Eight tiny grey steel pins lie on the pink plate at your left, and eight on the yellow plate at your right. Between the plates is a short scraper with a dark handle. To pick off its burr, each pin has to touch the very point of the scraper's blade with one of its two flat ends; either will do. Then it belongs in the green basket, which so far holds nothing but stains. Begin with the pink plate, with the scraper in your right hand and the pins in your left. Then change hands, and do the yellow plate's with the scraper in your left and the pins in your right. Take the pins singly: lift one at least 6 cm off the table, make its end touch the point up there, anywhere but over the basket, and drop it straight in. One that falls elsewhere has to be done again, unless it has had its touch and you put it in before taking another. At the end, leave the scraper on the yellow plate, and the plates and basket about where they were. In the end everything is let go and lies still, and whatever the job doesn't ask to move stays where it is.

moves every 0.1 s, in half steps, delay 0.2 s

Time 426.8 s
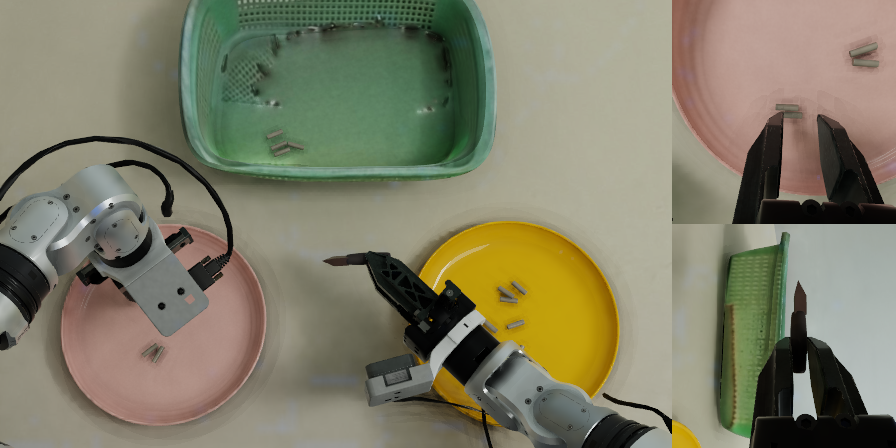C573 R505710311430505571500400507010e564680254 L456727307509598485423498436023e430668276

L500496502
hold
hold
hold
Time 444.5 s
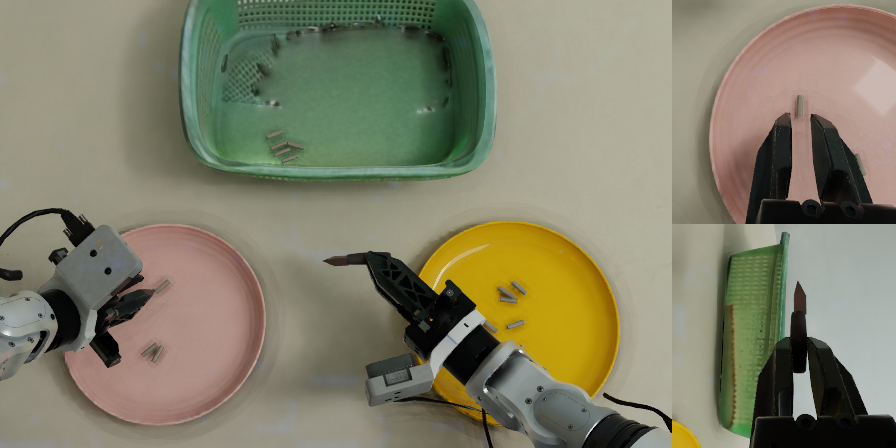C573 R505710311430505571500400507010e564680254 L452725308549576542566499425014e414665254

L497512490
L497508492
L498506496
L500504498
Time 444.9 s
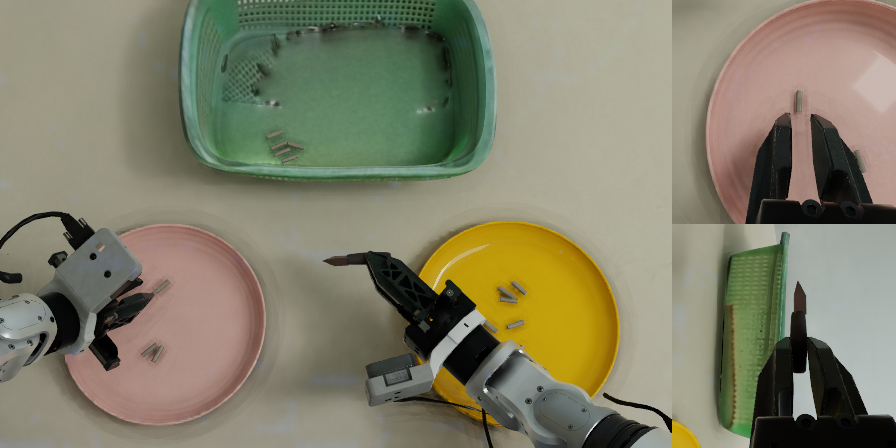C573 R505710311430505571500400507010e564680254 L452726307549577541566498425014e414665254

L500502498
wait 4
L507506508
L515512515498500498500
L516514519
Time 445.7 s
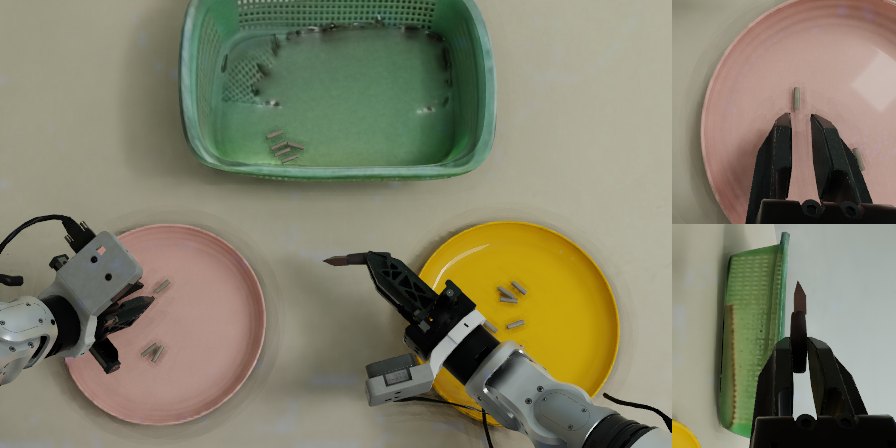C573 R505710311430505571500400507010e564680254 L452727307549577540566498425014e414666254

L509510517498498498500
L503512510
L500514506
L500512504
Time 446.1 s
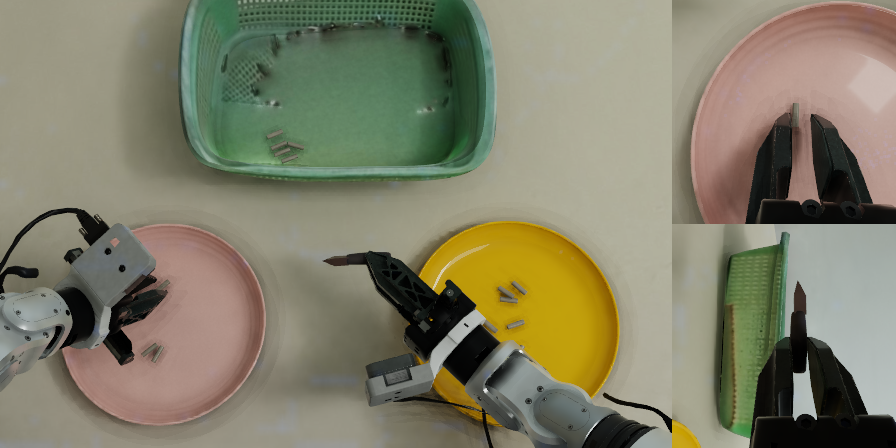C573 R505710311430505571500400507010e564680254 L455729309550577540566496425014e415669257

L500512502
L500512500
L500510500
L500506500
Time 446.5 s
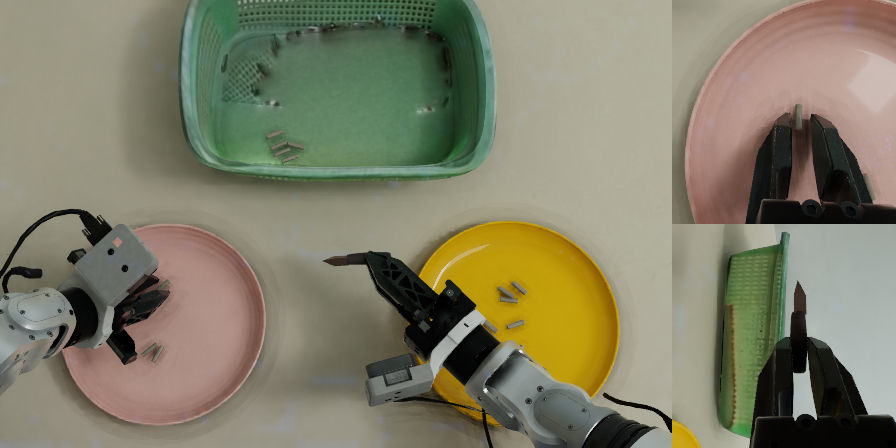C573 R505710311430505571500400507010e564680254 L455731309550577539566495425014e416670257

L498506498498500502486
L498506496498500502486
L500506496
L500504496
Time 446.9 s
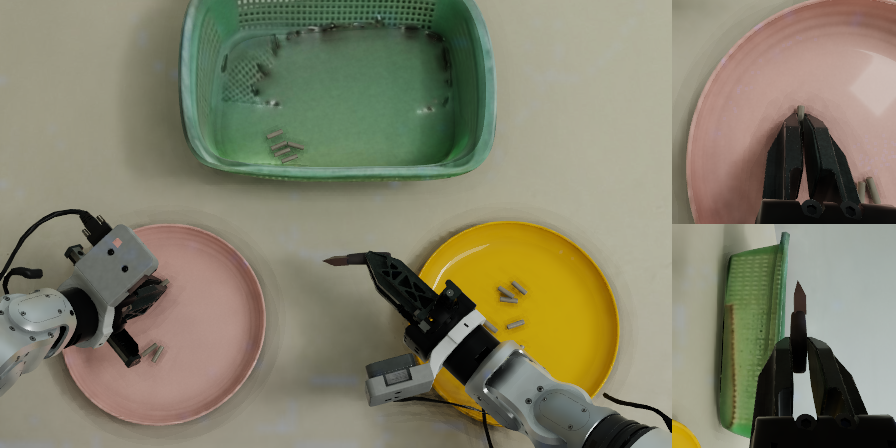C573 R505710311430505571500400507010e564680254 L455732310550576541566496425004e416671257

L500504496
L500504496
L500504496
L500504498
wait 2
L502494500
L502486502
L504476500500502500497
L506466502504504500497
L533450505523514506497
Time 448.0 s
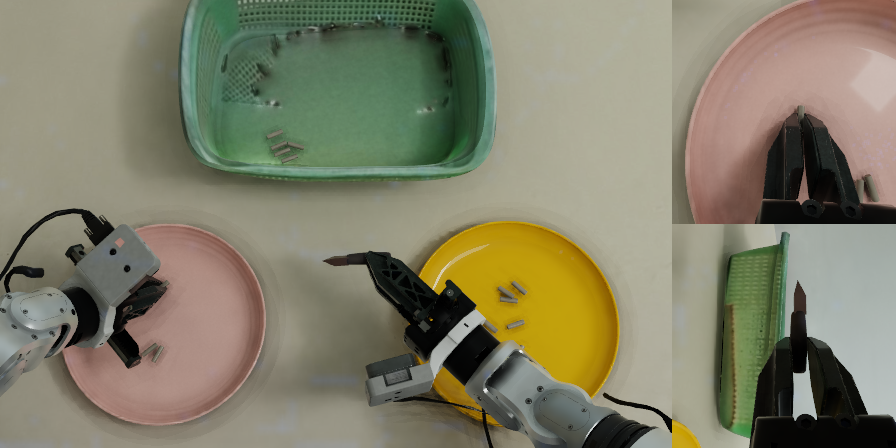C573 R505710311430505571500400507010e564680254 L454732309549578539566496425004e416670257

L559440509539526511497
L579436508552536518497
L583438507556540522497
L585440507558542523497
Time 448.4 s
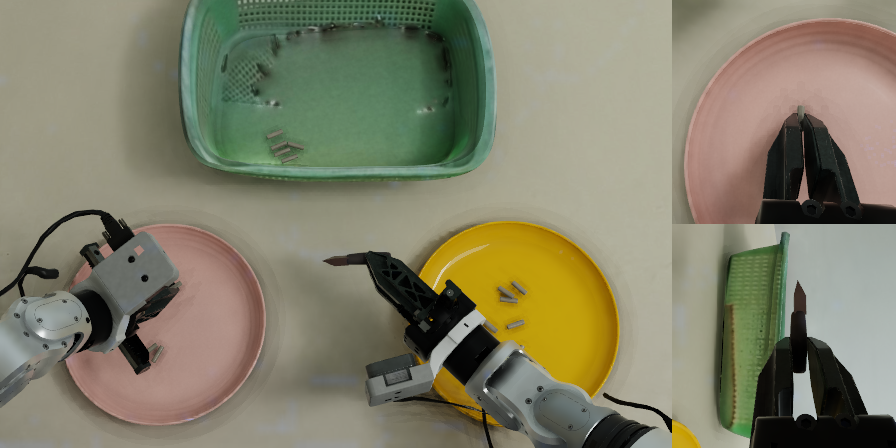C573 R505710311430505571500400507010e564680254 L460726308549576542558508419004e416668257

L587442503556544524497
L582446501554542524497
L580450502552538522497
L574458502546532518497
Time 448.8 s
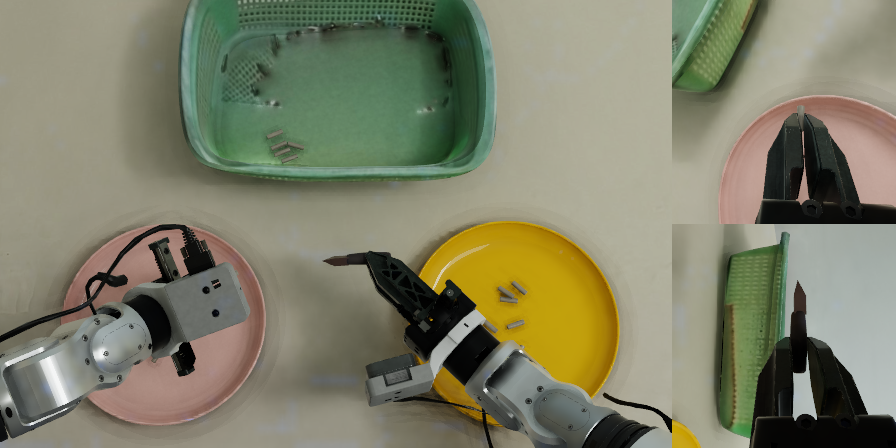C573 R505710311430505571500400507010e564680254 L475716309551568553533542415004e418668262

L571462504539528515497
L553474506525516510497
L537484507512506505497
L517490507
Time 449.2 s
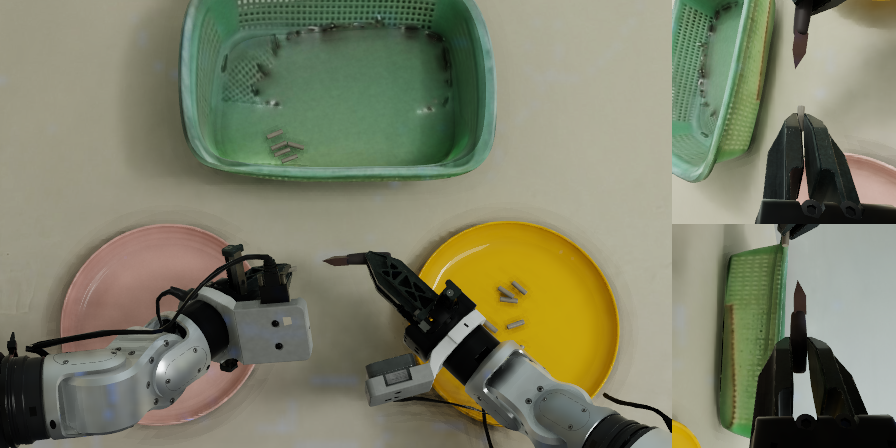C573 R505710311430505571500400507010e564680254 L488710309555561558511563423004e423671269

L508490505
L504488506
L506486506504502496497
L508486503504502496497
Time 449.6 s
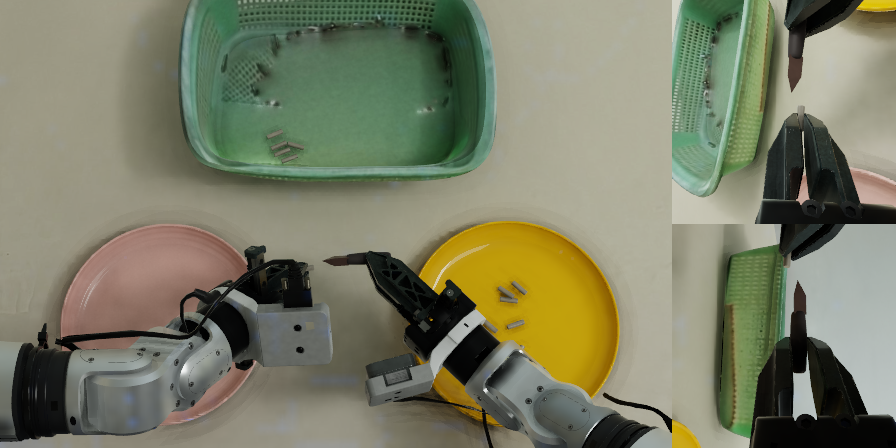C573 R505710311430505571500400507010e564680254 L491710309553561559508565425004e427672273

L508486503504502496497
L506488504
L504492502
L504496500
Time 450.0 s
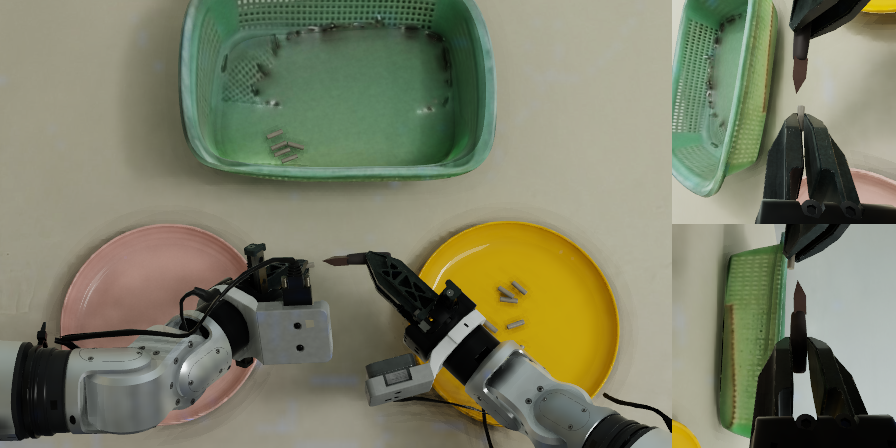C573 R505710311430505571500400507010e564680254 L491710309554560559508566425004e427672273

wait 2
R498502498
R496502496
R494502496
R492502495
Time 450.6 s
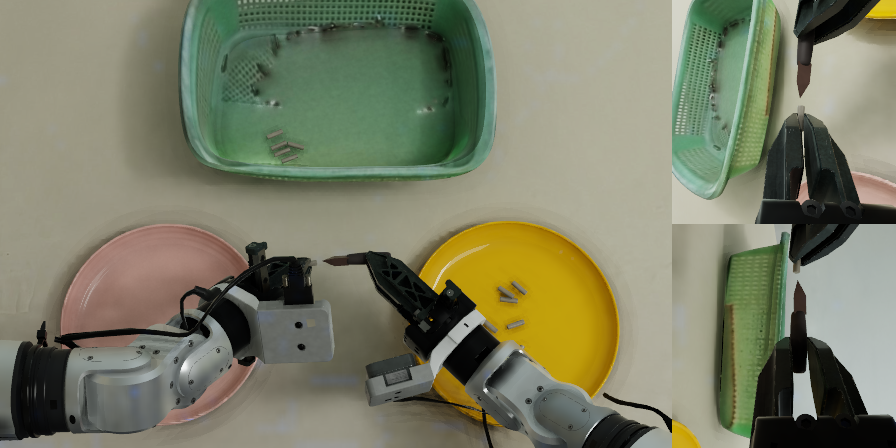C573 R505710311430505571500400507010e564680254 L491709309555559559509566426004e427672273

R492504495
R492504495
R492506495
R492504495
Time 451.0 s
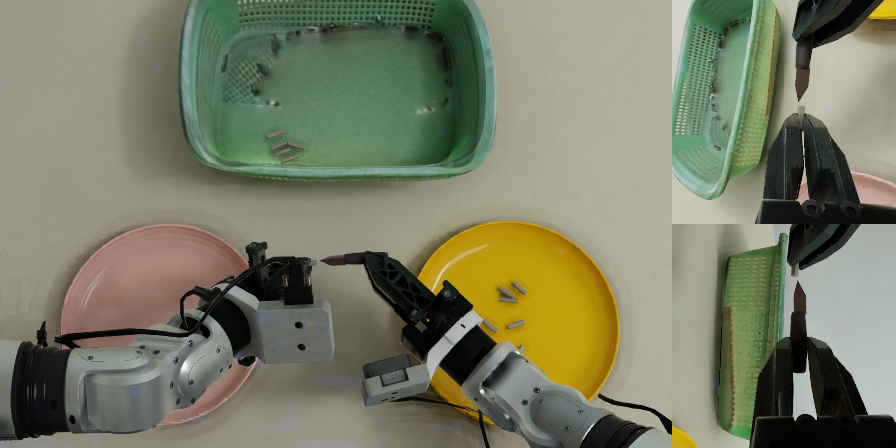C573 R504710311431505572500400507010e564680254 L491709309555559559509566426004e427672273

R494504496
R496504496
R496504496
R496504496
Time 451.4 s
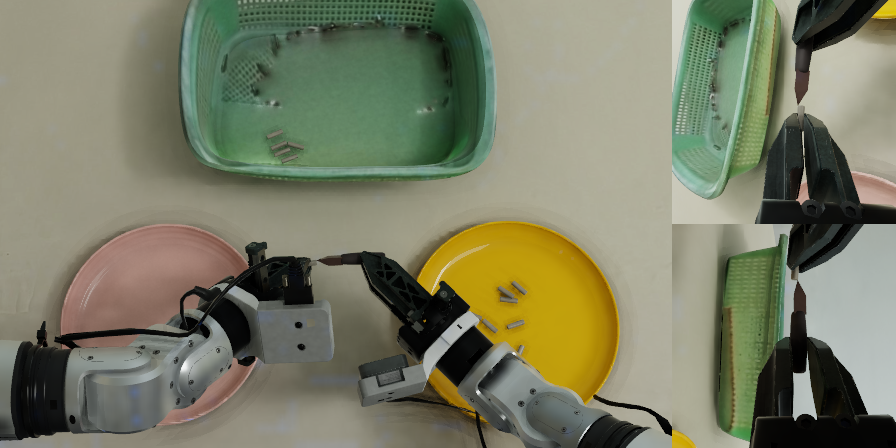C573 R504710311431505572500400507010e564680254 L491709309554559559509566426004e427672273

R496504496
R496504496
R496504496
R498504496
R498502496
R498502496
R498502496
R498502496
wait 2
R504500500
R510500503
R510500503
R508500505
R508500505
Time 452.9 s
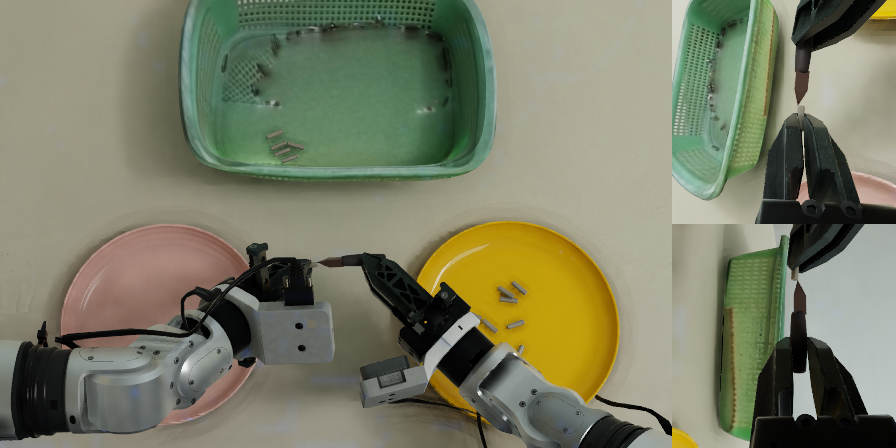C573 R504710310430505571500400507010e564680254 L492709309555560559508566425004e427672273

R508500505
R508500505 L496500502
R506500506 L496500502
R506500506 L496500502
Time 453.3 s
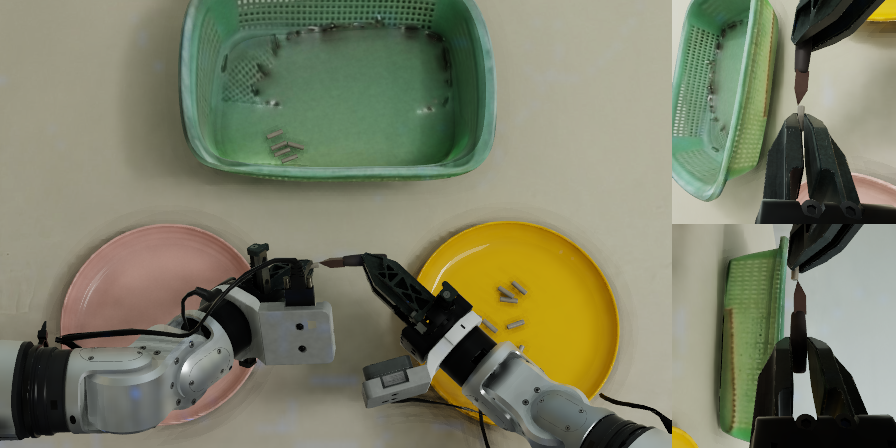C573 R504710310430505571500400507010e564680254 L492709309555559559508566425004e427672273

R506500504 L496500502
R506502504
R504498504
R504496506 L500504498
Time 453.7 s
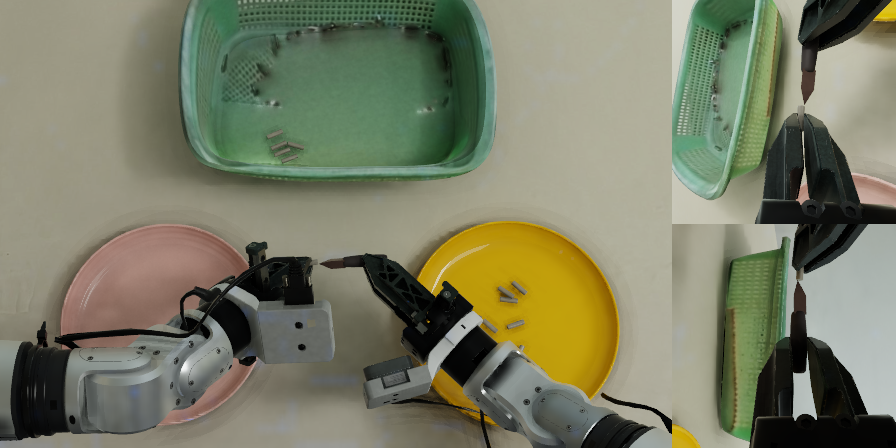C573 R505710310429506571500400508010e564680254 L492708310555558560509567426004e427672273

R502494504 L500504498
R502496502
R502496502
hold
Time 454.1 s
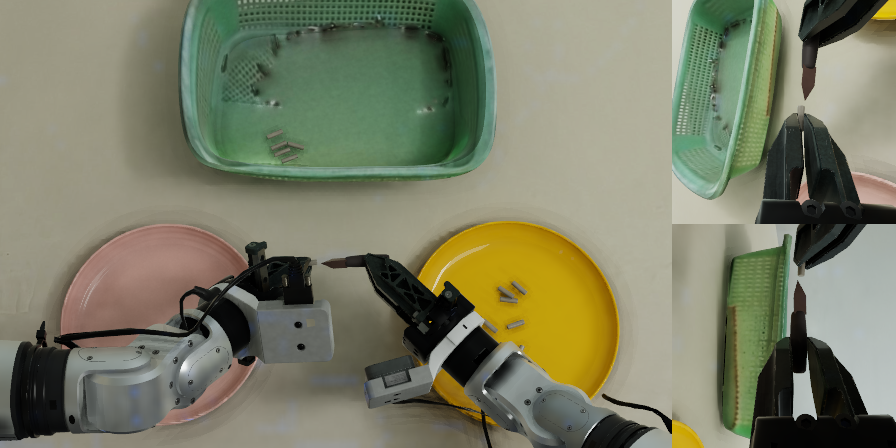C573 R505710310430506571499400508010e564680254 L491709309555559559509567426004e426672273

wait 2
R498498500
R496500500
R494500498
R494500496
R492502497
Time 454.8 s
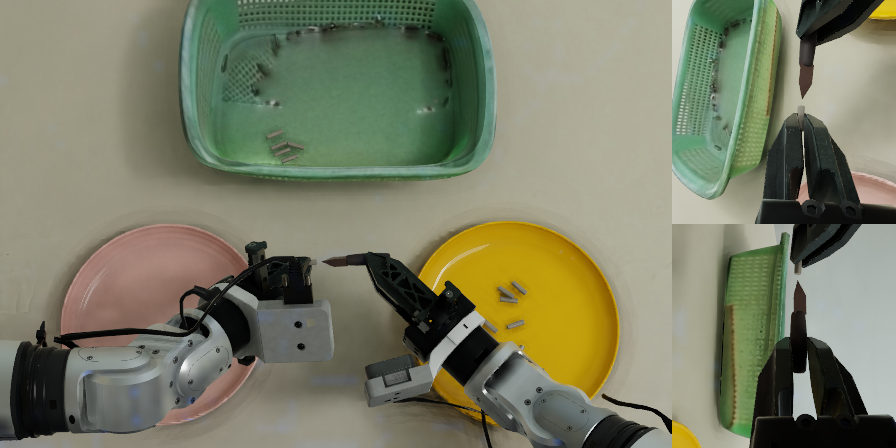C573 R505710311430505572500400507010e564680254 L491709310555559559509567426004e426672273

R492502497
R494502498
R494502496
R494502498
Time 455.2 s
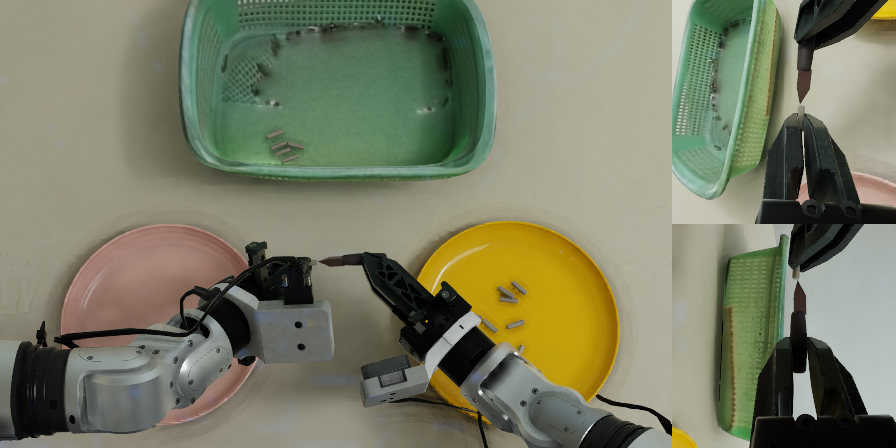C573 R504710310430505572500400507010e564680254 L491709309555559559509567426004e427672273

R494502498
R496502498
R496502496
R496502496
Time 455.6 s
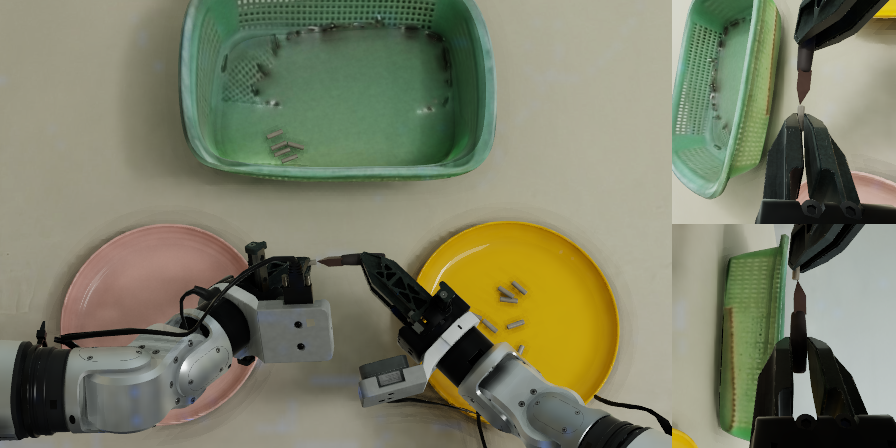C573 R504710311431505572500400507010e564680254 L491709310554559559509567426004e426672273

R496502498
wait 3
R506500500 L494498498
R512500503 L486498497
R512500503 L476494522
R513500507 L470494547
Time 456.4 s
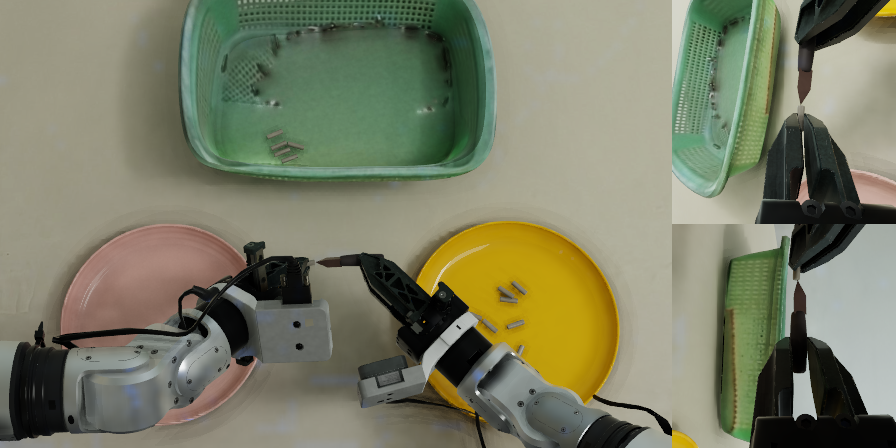C573 R504710310430505571500400508010e564680254 L491709309555559559509566426004e426671272

R508496505 L470492577496496498497
R508496505 L473488594494494496497
R508496505 L478492606483486491497
R506496506 L481492612475478488497
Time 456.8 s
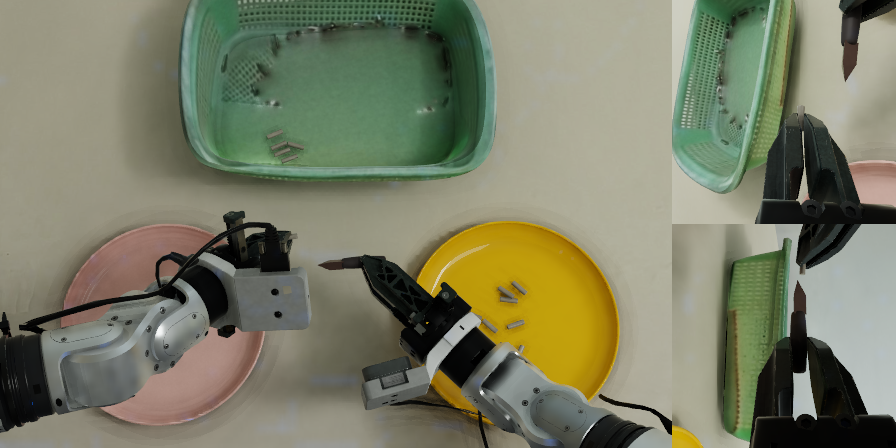C573 R504710310429506571500400508010e564680254 L486708317555560558509565424004e425669271

R504496504 L487498609461468483497
R504498504 L484504608450460478497
R502500504 L487506587454464480497
R502500502 L482504572461466483497
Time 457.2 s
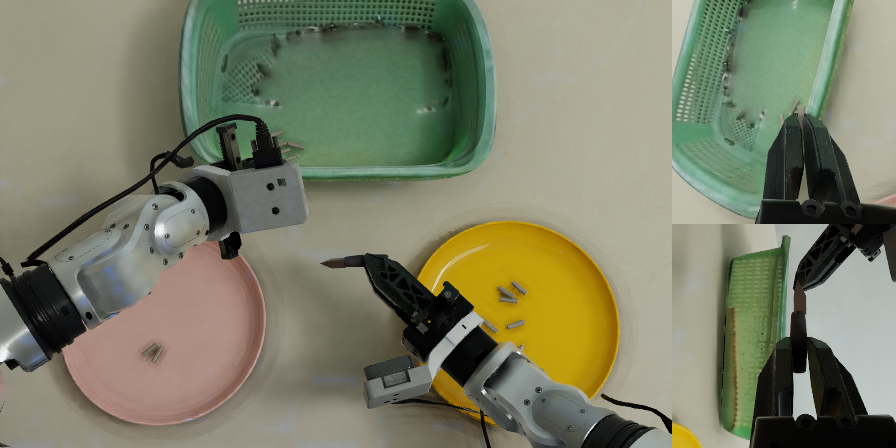C573 R505710310430505571500400507010e564680254 L486709335553566553521550416004e432670277

L485496541477480488514
L490492521489488493511
L491488509500494496507
L498488504
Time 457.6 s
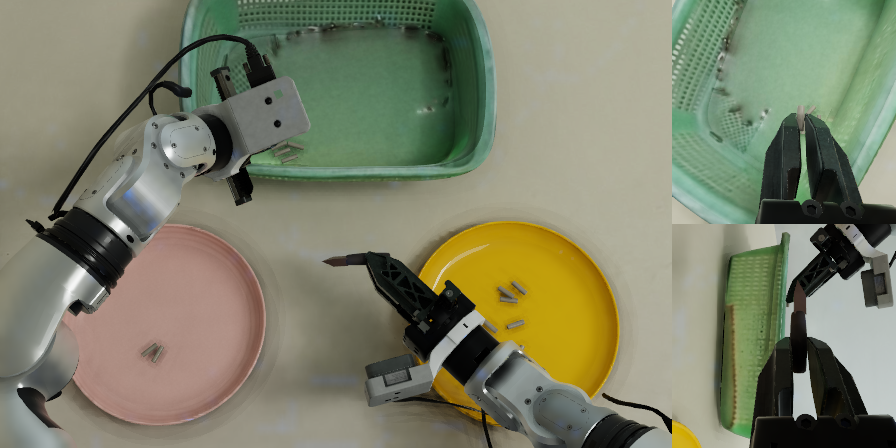C573 R505710311430505571500400507010e564680254 L484712345551573546537530412010e442670283

L500486504
L500488504
L500490504
L498494502
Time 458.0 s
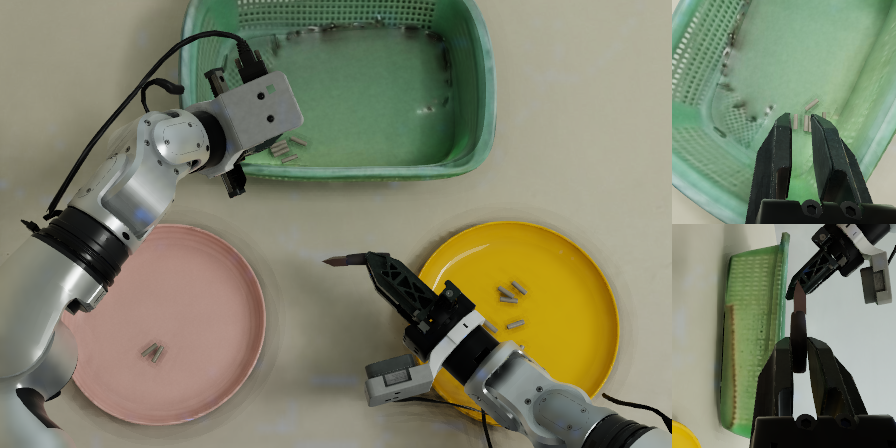C573 R505710311430505571500400507010e564680254 L484711345551572547539530413014e442670283

L498498502
hold
hold
hold
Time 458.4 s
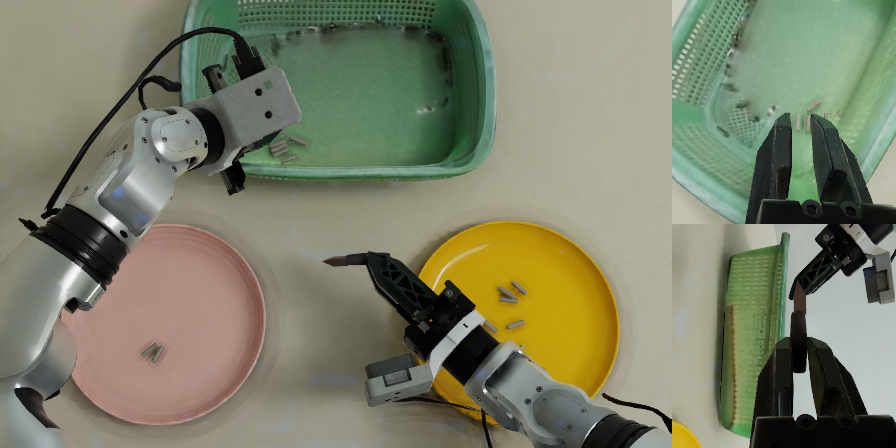C573 R505710311430505571500400507010e564680254 L483710346551572548540529413014e442669283

L490496481496508504500
L481492461495514508500
L462492429489528515500
L454498403486538521500
L447504392482544526510
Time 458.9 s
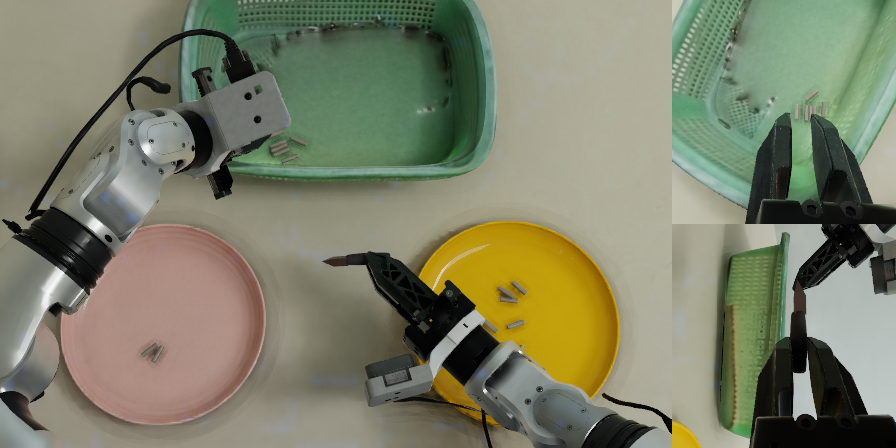C573 R505710311430505571500400507010e564680254 L480708342551574544535529411014e438668281

L451512388482548526510
L449524390482550527506
L445532390482550527500
L445544392482550527500
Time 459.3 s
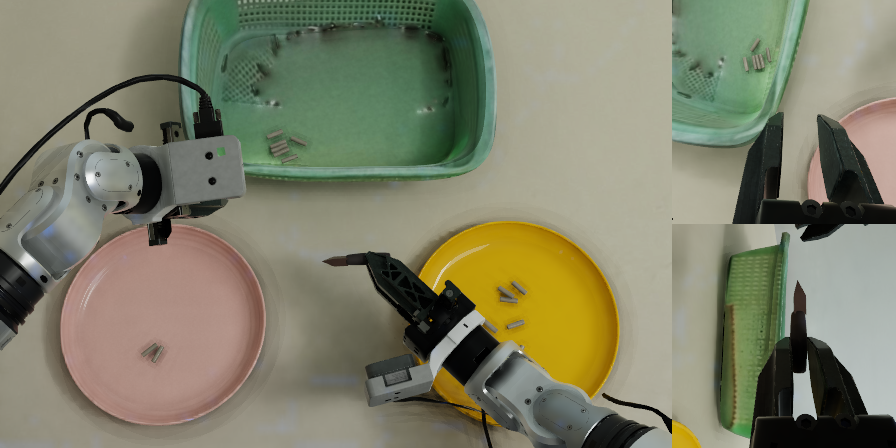C573 R505710311430505571500400507010e564680254 L471708325548584524509523403023e427662274

L443550394480550528500
L448554404482546527500
L453556411484542525500
L458560425486536521500
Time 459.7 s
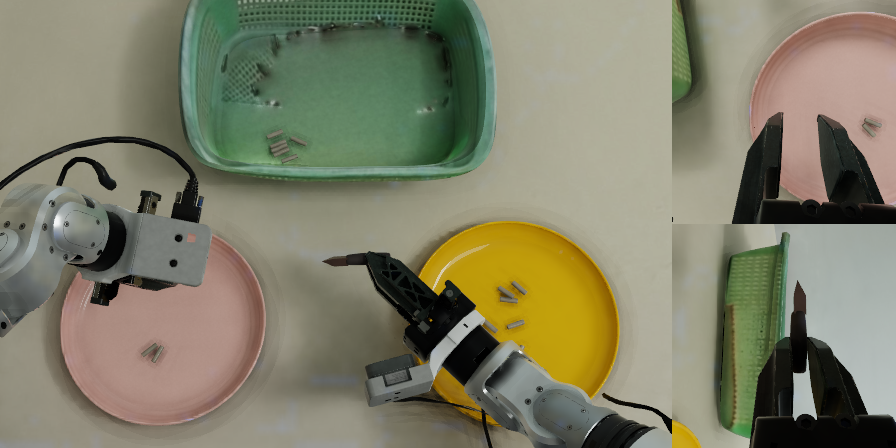C573 R505710311430505571500400507010e564680254 L461713308539592503479512403023e421660268

L461562435485530519500
L470554454489522513500
L477546466491514511500
L486530479494508506500
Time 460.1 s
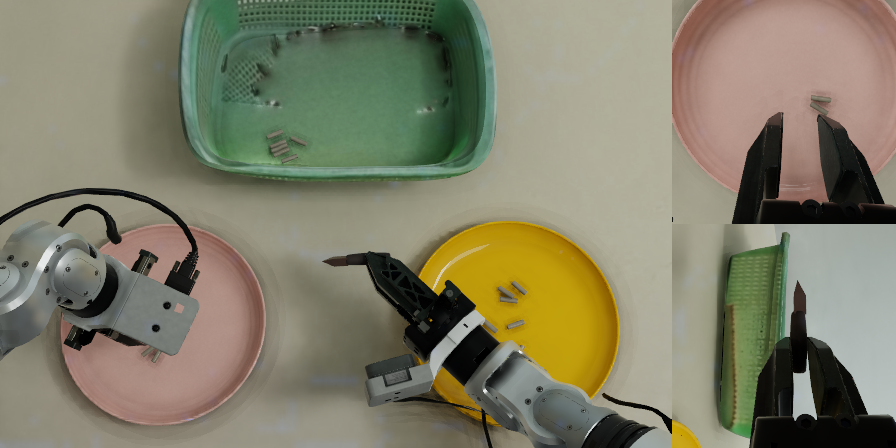C573 R505710311430505571500400507010e564680254 L456722297527596490459503409023e419661265

L491518487496502504500e498516496
L491512491e496512494
L494506496
L496504498
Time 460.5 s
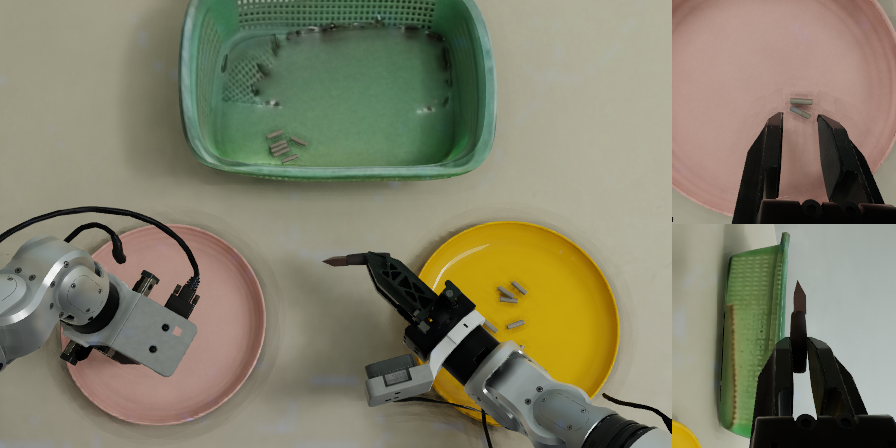C573 R505710311430505571500400507010e564680254 L454726294524596487454499411023e419662265

L496506496
L496506496
L496506496
L498504496
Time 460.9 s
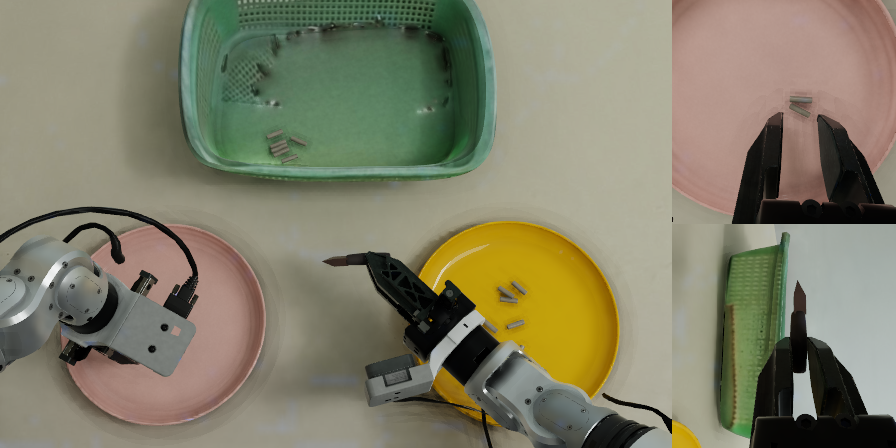C573 R505710311430505571500400507010e564680254 L454726294524596487454499411023e419663264

hold
hold
hold
L506508498496500500500
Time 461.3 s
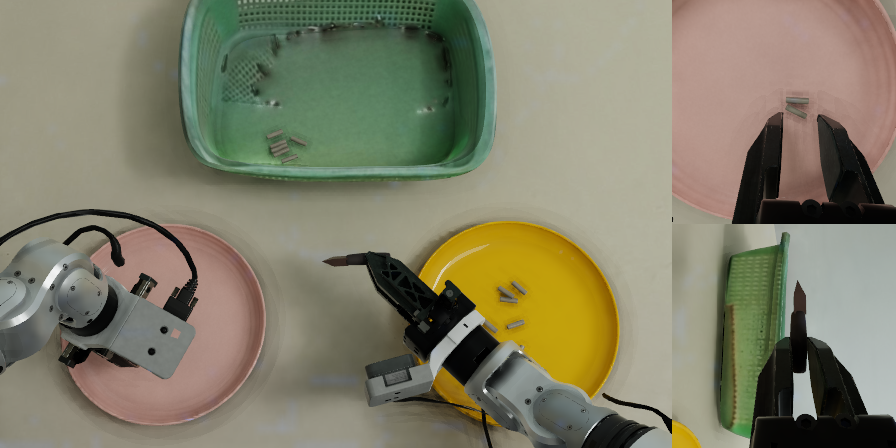C573 R505710311430505571500400507010e564680254 L454727293523596486454498411023e419664264

L512514495494498502500
L512518495492498505500
L504518496494498504500
L500518496
L496516496
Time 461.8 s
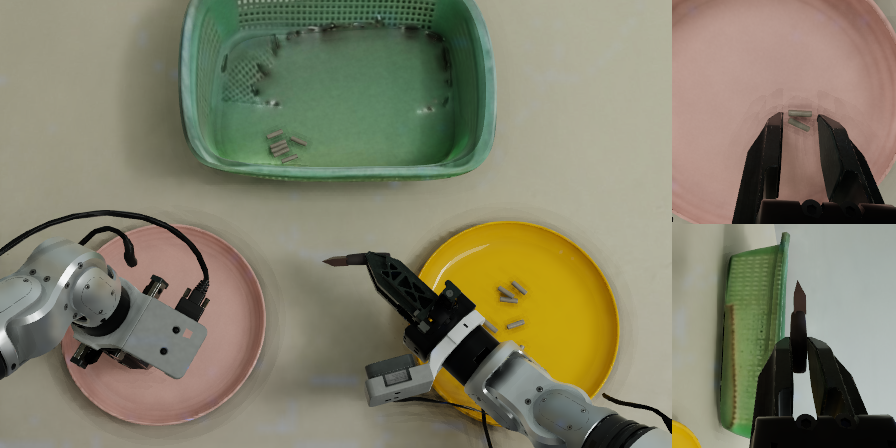C573 R505710311430505571500400507010e564680254 L456729293523596484454496411023e420665266

L498516496
L498516496
L498512496
L498506496
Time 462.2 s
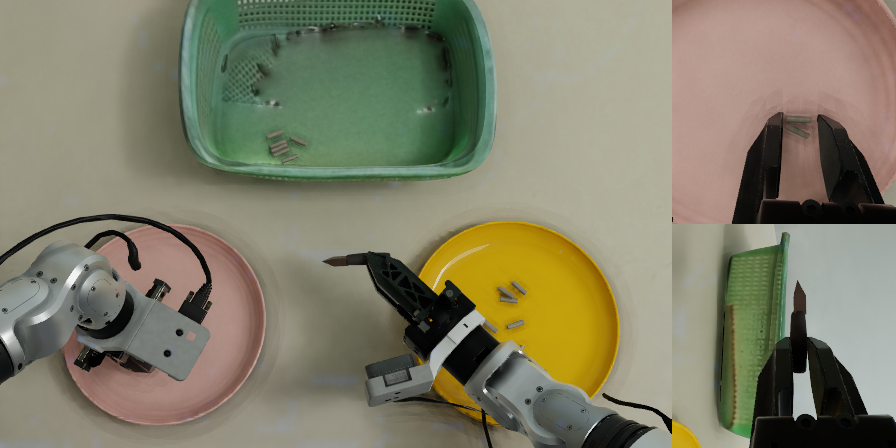C573 R505710311430505571500400507010e564680254 L456731292522596483455494411023e421666267

L498506496500500500476
L498508496500500500476
L495506492498500500484
L495506492498500502484
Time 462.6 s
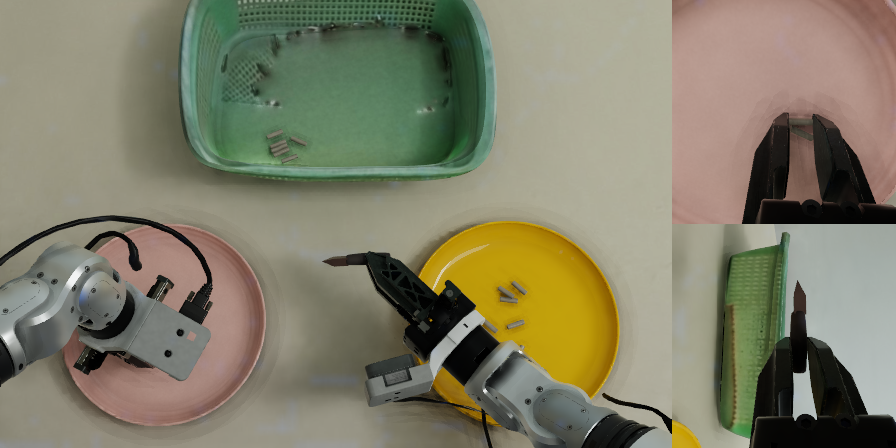C573 R505710311430505571500400507010e564680254 L456731293523596484455496411016e421666267

L497506492496500502484
L496506494
L496506494
L497506492
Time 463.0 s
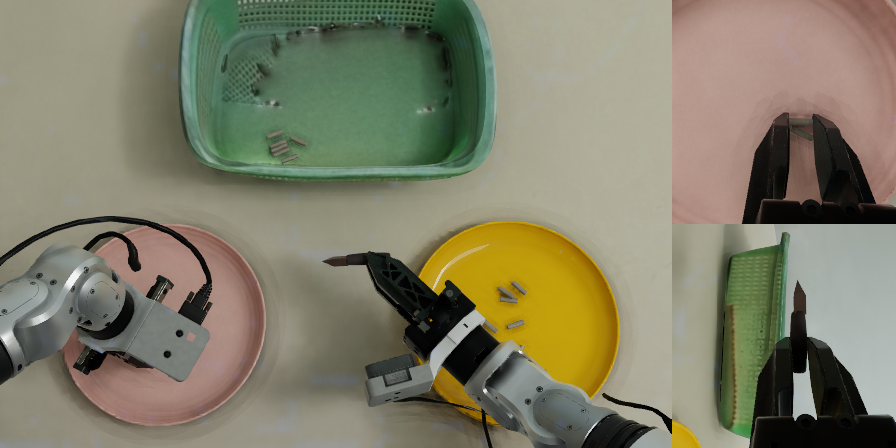C573 R505710311430505571500400507010e564680254 L456732293523596484455496411016e421666266

L497506492
L497506492
L497500492
L497492492
L501492490
L507492491
L518492495
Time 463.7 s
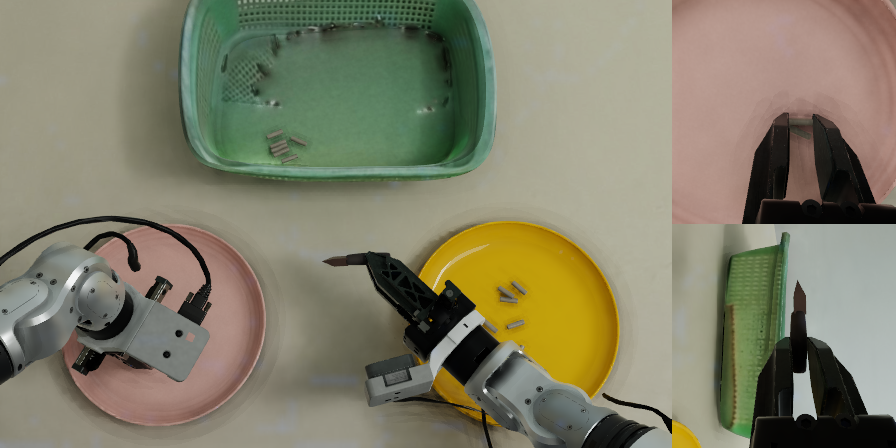C573 R505710311430505571500400507010e564680254 L455731292522596483455495411016e421666267

L514492497
L512496499
L508500499
L506502502
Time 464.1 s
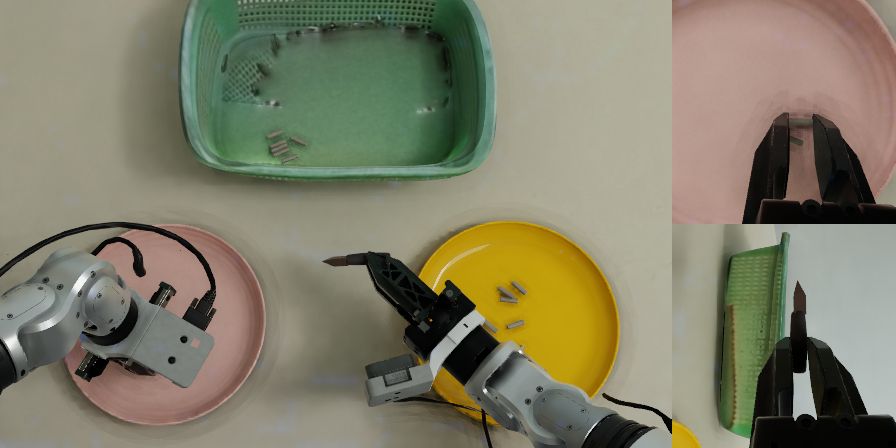C573 R505710311430505571500400507010e564680254 L456731291521596482455493411016e420666267

L506504500
L504502500500500498514
L502502500500498498506
hold
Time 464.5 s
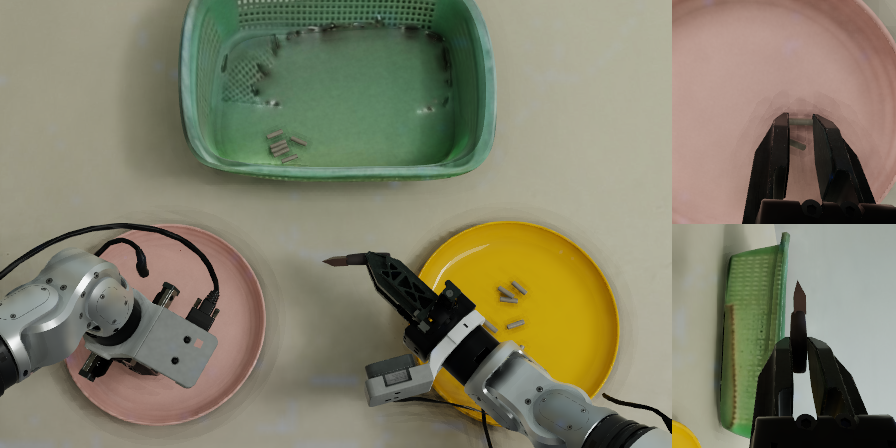C573 R505710311430505571500400507010e564680254 L457731291521596483455494411017e421666267

hold
hold
hold
L502490498
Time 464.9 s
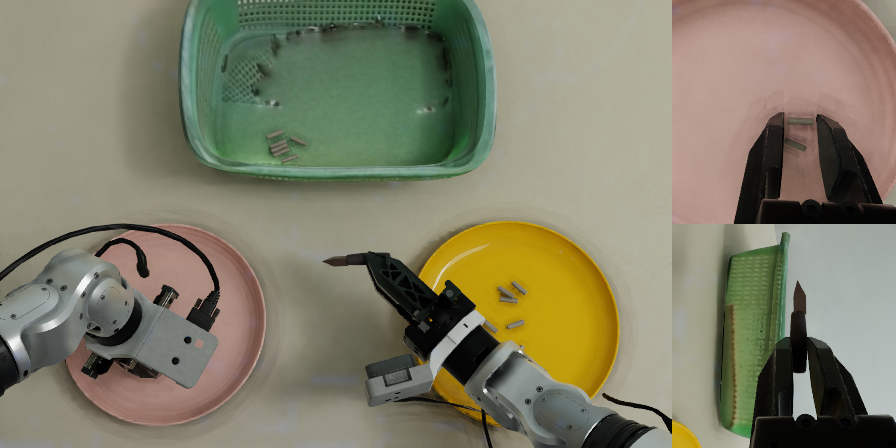C573 R505710311430505571500400507010e564680254 L457731291522596483455495411022e421666267

L500482498
L502476498502486496491
L504472502505474492491
L504476502509454483494
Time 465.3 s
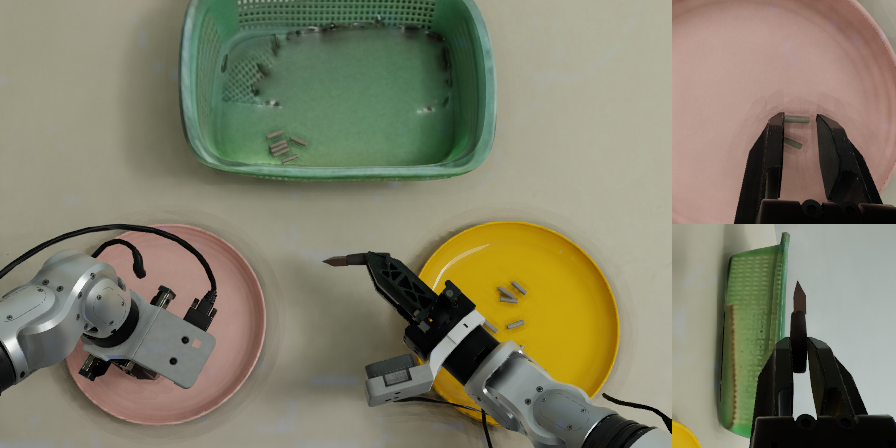C573 R505710311430505571500400507010e564680254 L456730290522596483457494410020e420666266

L506486498508442479500
L506490496510434477500
L508490499512432477500
L504492500510430477500
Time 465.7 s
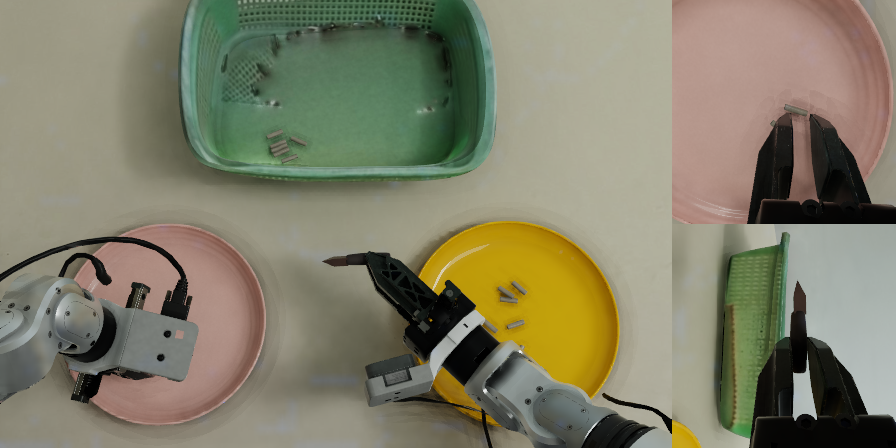C573 R505710311430505571500400507010e564680254 L456728290533594495484500401013e417662260

L508492497510430475500
L506492498510428475500
L506492498512428475500
L508492499512430473500
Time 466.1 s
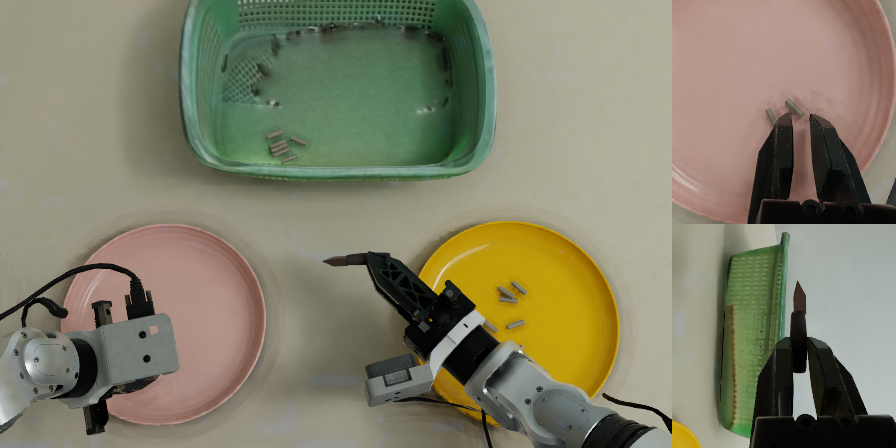C573 R505710311430505571500400507010e564680254 L455728289542589518528506404013e414659252

L506494496510430473500
L504494496510430473500
L502492494510428475500
L502494496508440479500
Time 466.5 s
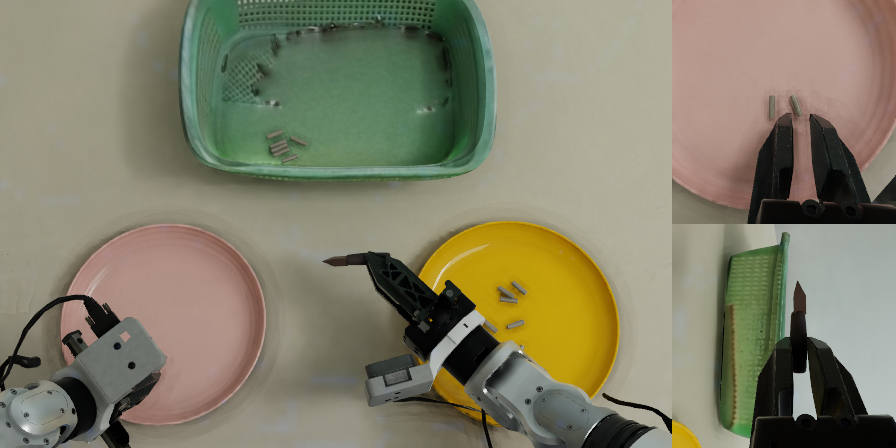C573 R505710311430505571500400507010e564680254 L454727288541581542566506425013e413658248

L502494496507452481500
L504496496503474488500
L504496496502488494500
L506498496
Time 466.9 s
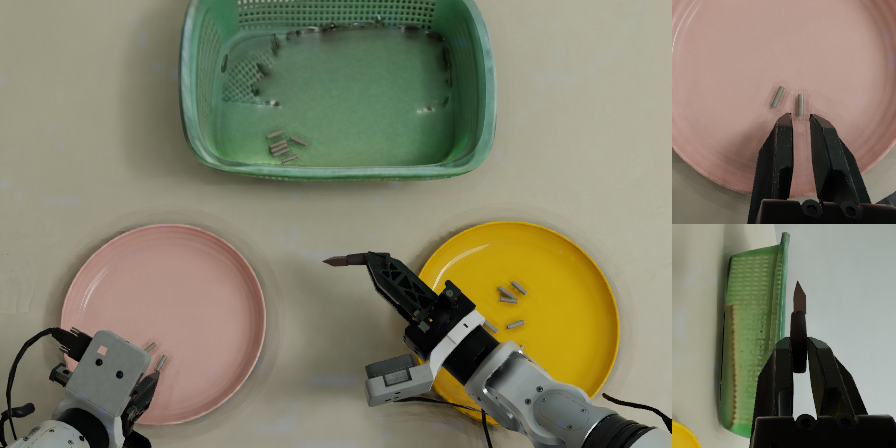C573 R505710311430505571500400507010e564680254 L454727288532574559588500452013e413659246

L506500494
L508500493
L506500494
L504500494
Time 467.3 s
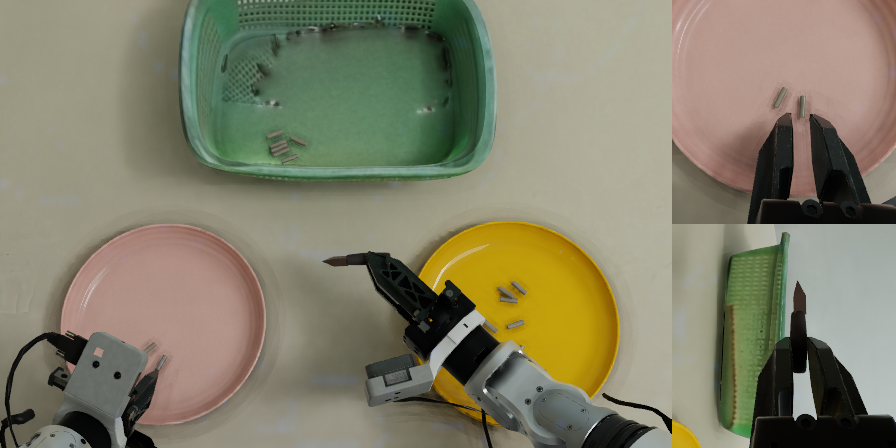C573 R505710311430505571500400507010e564680254 L454726288530573561590500455013e413659246

L502500496
hold
hold
hold
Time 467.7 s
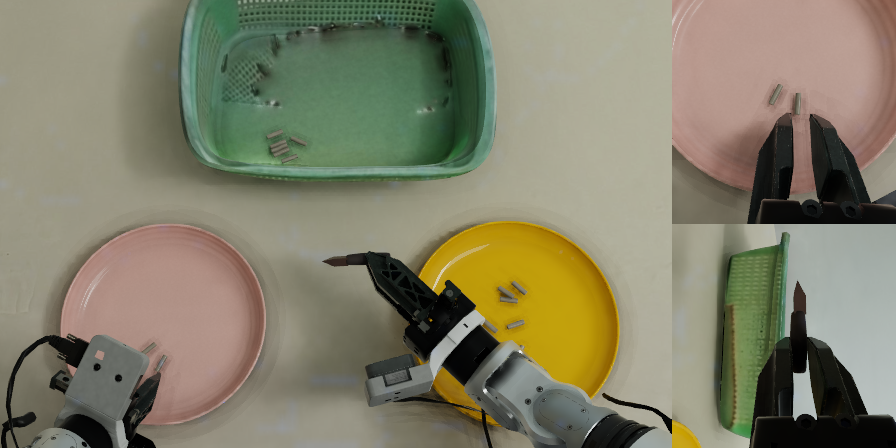C573 R505710311430505571500400507010e564680254 L454726287531574560590499456013e413660246

L505508510500502500500
L509514517
L508516521500502500500
L504510520
L499512514
L499514508
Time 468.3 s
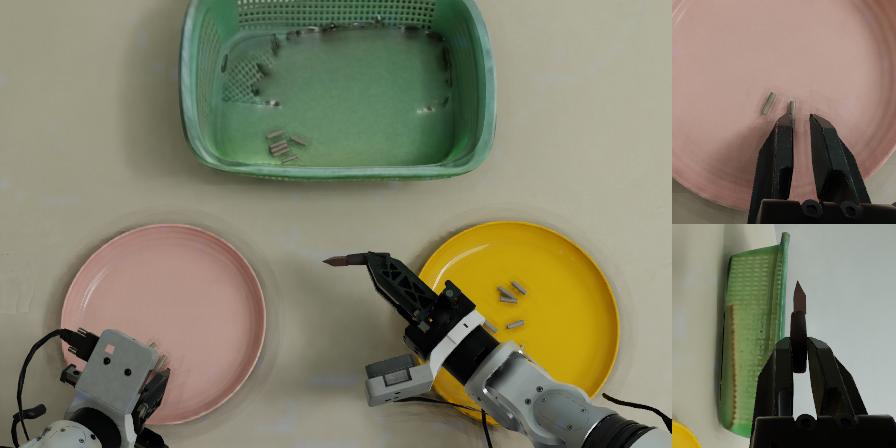C573 R505710311430505571500400507010e564680254 L456729289533574559589498454013e413662248

L498514506
L498512502
L498512500
L496508502
